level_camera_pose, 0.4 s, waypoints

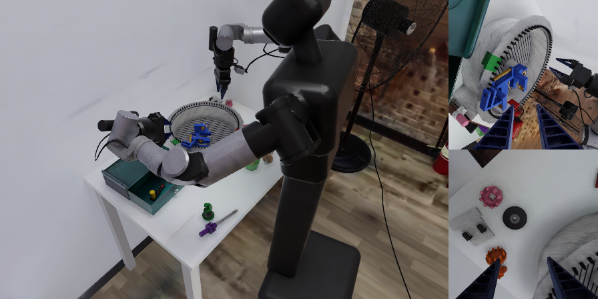R -12 927 1337, -1 100 1, 28 1 -96, 59. L -201 838 979, 33 57 75, -7 -78 62, 31. Camera 1044, 0 70 72, 100 -1 0
R497732584499600501528501404059 L450709495533557575493422562031

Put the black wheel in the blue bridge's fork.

R499747589500600499483498401064 L450709495533557575493422562030
